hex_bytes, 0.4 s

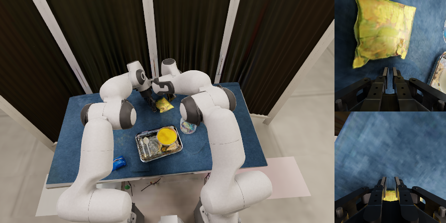R -13 1081 858, 0 100 0, 63 0 -78, 16. L -119 1078 771, 33 84 -43, 54 -54 -65, 8. Camera 1101, -2 82 57, 100 3 0

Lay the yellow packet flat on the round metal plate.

7FA805818800800800D078057F4818800800800E67
